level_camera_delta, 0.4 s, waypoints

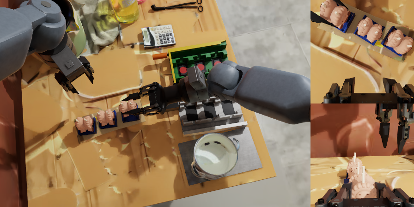R -144 797 291, -96 26 -14, -15 0 99, 36. L -258 759 343, -1 100 0, -78 0 -62, 47. Camera 868, -7 93 35, 100 7 0

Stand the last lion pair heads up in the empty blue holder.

R499504499500500500464 L500501500500500500501
